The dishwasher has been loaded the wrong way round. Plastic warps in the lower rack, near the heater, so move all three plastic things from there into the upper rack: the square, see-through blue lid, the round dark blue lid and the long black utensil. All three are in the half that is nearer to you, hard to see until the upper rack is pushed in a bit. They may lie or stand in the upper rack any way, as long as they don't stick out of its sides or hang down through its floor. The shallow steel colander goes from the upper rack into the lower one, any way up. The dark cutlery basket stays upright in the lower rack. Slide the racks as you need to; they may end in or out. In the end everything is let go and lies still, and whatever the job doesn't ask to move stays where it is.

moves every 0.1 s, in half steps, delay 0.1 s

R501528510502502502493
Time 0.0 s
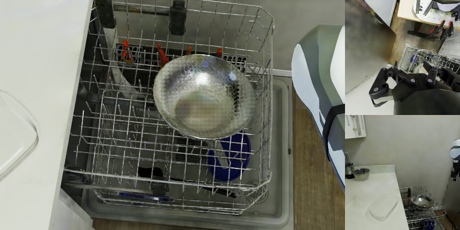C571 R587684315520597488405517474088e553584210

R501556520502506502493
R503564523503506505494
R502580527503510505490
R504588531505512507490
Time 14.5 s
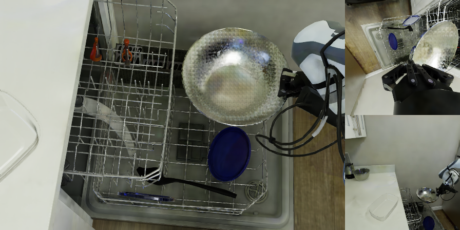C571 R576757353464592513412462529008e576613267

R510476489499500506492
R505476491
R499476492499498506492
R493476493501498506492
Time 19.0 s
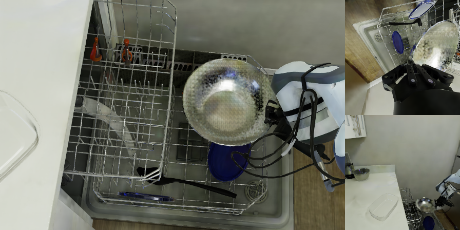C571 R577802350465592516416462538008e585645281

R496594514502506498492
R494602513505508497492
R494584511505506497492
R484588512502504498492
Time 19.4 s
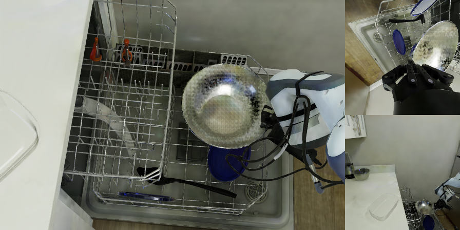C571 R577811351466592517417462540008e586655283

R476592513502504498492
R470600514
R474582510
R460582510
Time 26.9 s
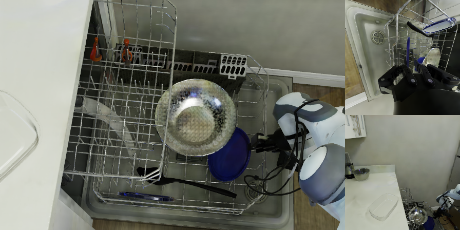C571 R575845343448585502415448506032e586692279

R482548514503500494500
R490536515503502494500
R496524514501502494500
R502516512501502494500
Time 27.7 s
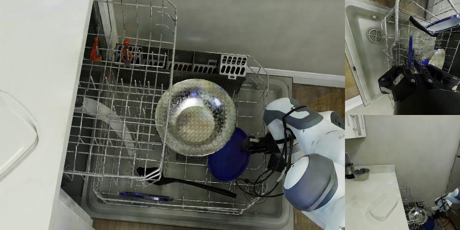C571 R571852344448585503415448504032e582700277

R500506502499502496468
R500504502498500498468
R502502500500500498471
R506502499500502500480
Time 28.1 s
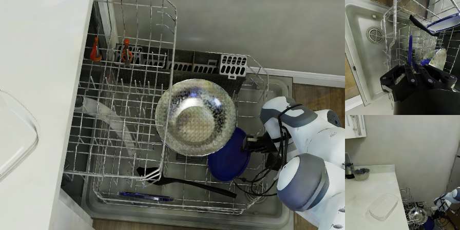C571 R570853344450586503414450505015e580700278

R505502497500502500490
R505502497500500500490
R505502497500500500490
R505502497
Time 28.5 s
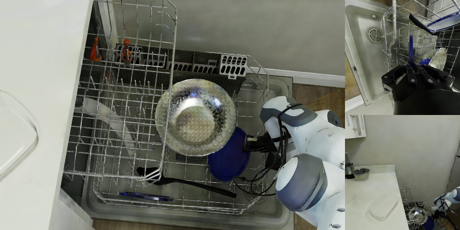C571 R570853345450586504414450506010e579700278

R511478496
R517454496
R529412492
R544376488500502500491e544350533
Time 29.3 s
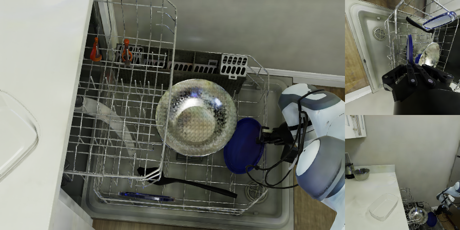C571 R580836347450586507414450509008e585683282

R532338458498514502493
R514320460500506498493
R495356463
R475352464503494494493
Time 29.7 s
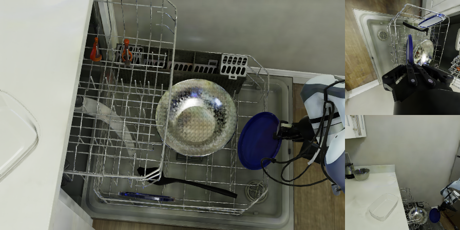C571 R588818346451587510414450514007e590665281

R447350464508480487493
R426340465513468482493
R432370468510472485493
R422366464511468481493
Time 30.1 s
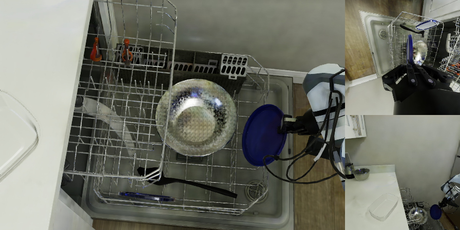C571 R585801345455589510411454505007e588646280

R418362464511464479493
R410350463514458476493
R428380465511468481493
R427372463511466479493
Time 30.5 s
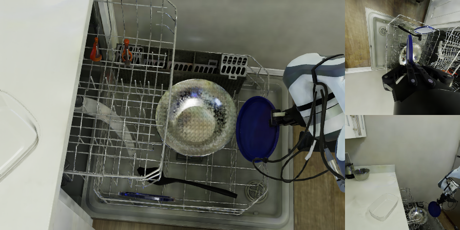C571 R575785344462592510408463489007e580630277

R427366461513462478493
R419354460516456474493
R410342463516454472493
R432376464513466480493
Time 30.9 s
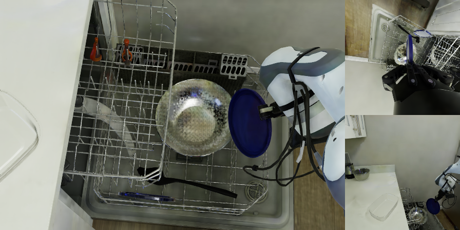C571 R565769344469594510408473471007e571615271

R433374462513466480493
R435372460514464476493
R429360463516460474493
R422356464516462472493
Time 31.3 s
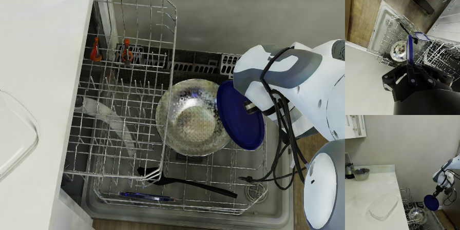C571 R555752343475596512413483453007e561603261

R425356463516464474493
R437374461514468476493
R447390460513472480493
R469428461506482485493
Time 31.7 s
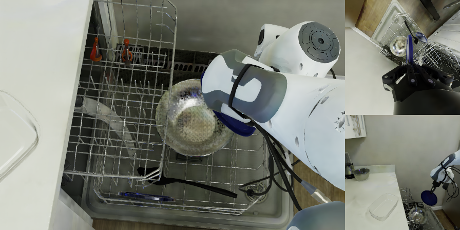C571 R544733343484597517422498437007e552593247

R487458464501490490493
R497480467499494494493
R500490472499496496493
R500492476
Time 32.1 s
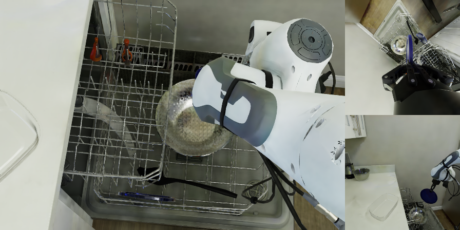C571 R541727341486597518426502433007e550590240

R497492479
R497490481
R496490485
R495492491
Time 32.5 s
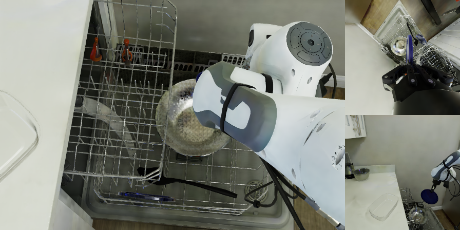C571 R542727339487598518427503432007e550589239

R494494497
R496498499
R500502502
R501504504
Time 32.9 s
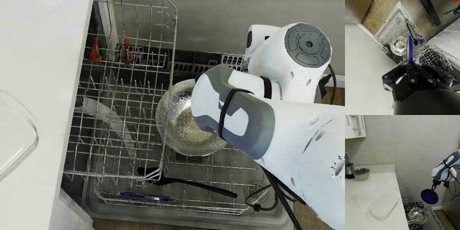C571 R541725338488598518427503432007e549589237

R503504505
R503504505
R501504504
R501504504
R499504504
R499504504
R499504504
R499502504
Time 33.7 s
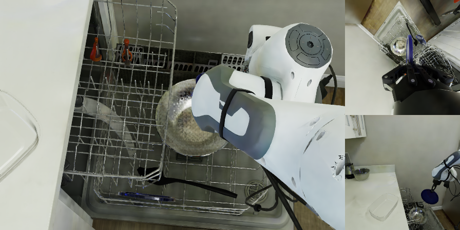C571 R541726337488598518427503432007e549589237

R499502506
R499500506
R499498506
R499498506
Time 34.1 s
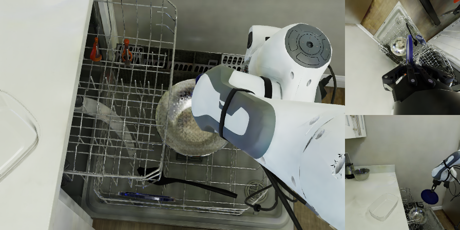C571 R541726337487598517427503432007e549589237

hold
hold
hold
hold
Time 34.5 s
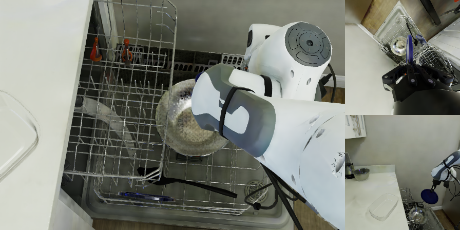C571 R541726338487598518427503432007e549589238

hold
R474502500502490500493
R447502502502480500493
R421502503504472501493
R406502505504466503493
R406502507506466503493
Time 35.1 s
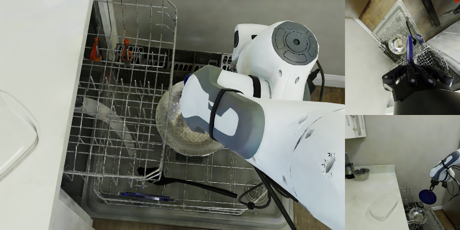C571 R534726338486598517433503426007e548589238

R406504507506466503493
R404504508505466505493
R404504508505466505493
R402504510505464505493
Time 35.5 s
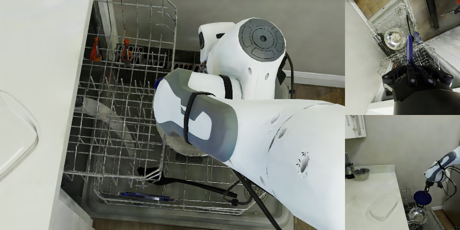C571 R519726338482597516447504415007e546590240

R400506510507464505493
R402506510505464505493
R402508510505464505493
R402510510505462505493
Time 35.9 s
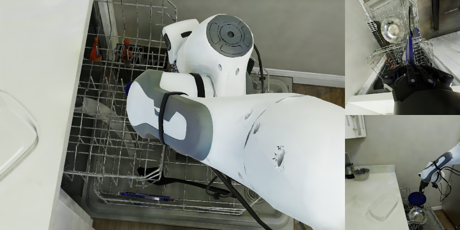C571 R505726339478597514464505407007e545592244

R412512509505466505493
R420522509505464505493
R426530507506462503493
R432550506506472503493
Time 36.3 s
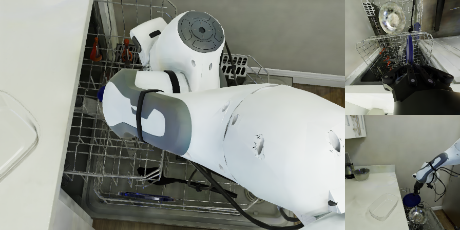C571 R491728339474596512481507402007e543594248

R436568507508482501493
R450566507506490501493
R465578505506494501493
R479586505506498499493
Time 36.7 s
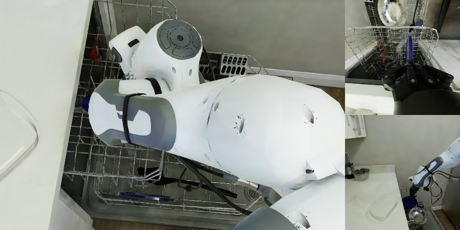C571 R483736339472595511491508401007e541599256

R489596506506500499493
R493576505
R492578499508502499493
R493580495512502498493
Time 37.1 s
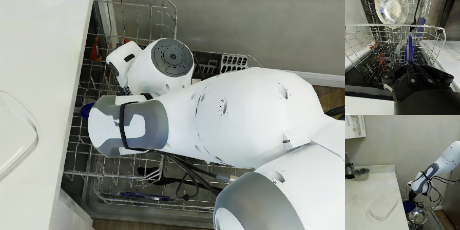C571 R481748338471595512491510401007e539605264

R494586489516500498493
R493588479519500497493
R498582471521500495493
R502570470519500495493
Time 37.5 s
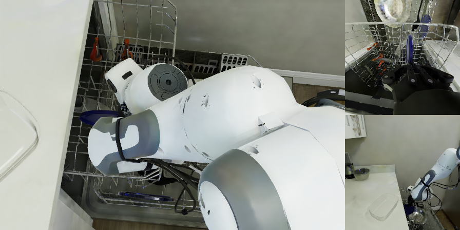C571 R479759337471594518491516402007e536613270

R503548476517500494493
R507536481515500496493
R511526483513500496493
R512524484513500496493
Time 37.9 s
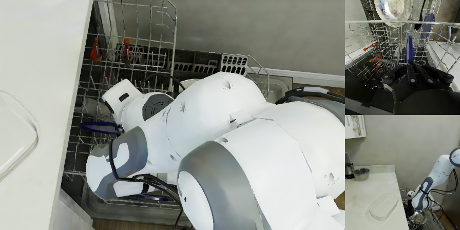C571 R477768334471593525491523403007e532619275

R512522484511500496493
R512520484511500496493
R512512488509500495493
R512512488507500495493
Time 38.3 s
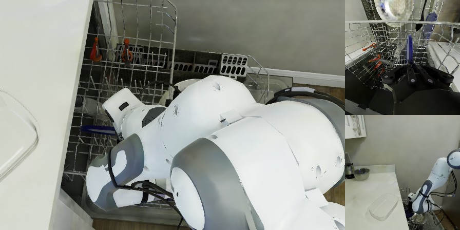C571 R477771333471592528490527404007e530622276

R512512488509500495493
R512512488509500495493
R514510488507500495493
R516508488505500495493
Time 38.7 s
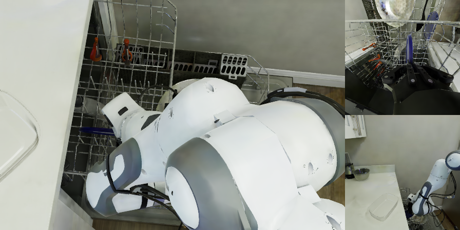C571 R476773332471591530491529405007e529624277

R518506488503500494526
R520506491503500494526
R520504491503500494525
R518504490503500494516
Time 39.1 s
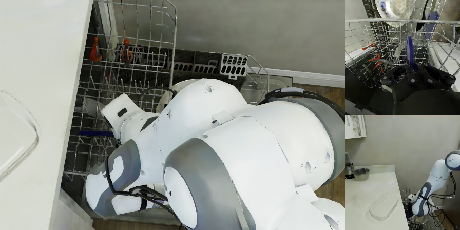C571 R476773332472591531491529405021e529624277

R514500490503500496508
R507498493
R505496495
R504496499
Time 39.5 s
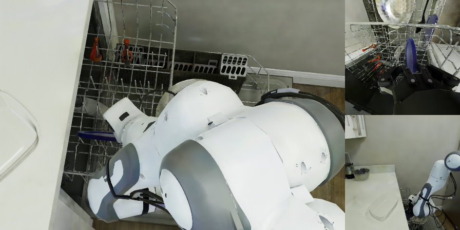C571 R478774331473591532491530405033e528624277

R502496500
R502496502
R502494502
R500494502
R500496500
hold
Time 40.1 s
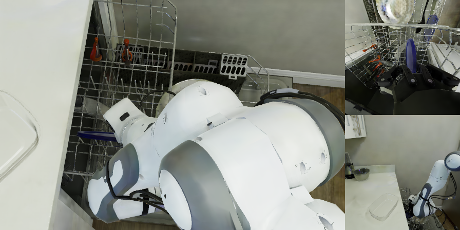C571 R478774331473591532491531405033e527624277

hold
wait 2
R512474490
R525448479
R555418468496500499500
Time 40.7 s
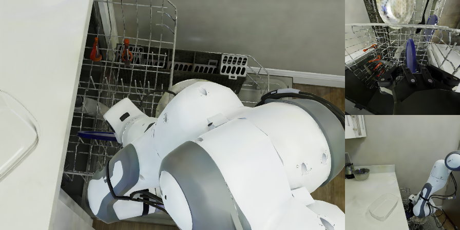C571 R479772331473591532491531405033e528622276

R583400458494502499500
R599416456484504498500
R607438459475506494500
R604458465471508494500
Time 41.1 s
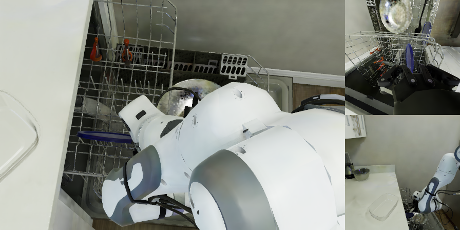C571 R490762327475592530489528405033e536612270

R572472474476506497500
R566484479476506499500
R568494480476506499500
R579500483472506498500
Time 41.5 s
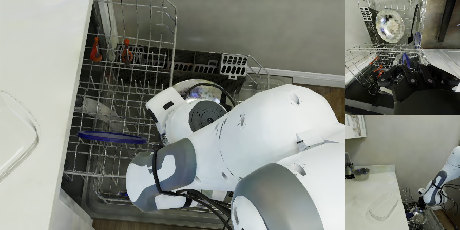C571 R504758323479596519486516402033e545604263

R566498491478504499500
R568500494478506497500
R569504496476506497500
R575508499474506496500e540502500
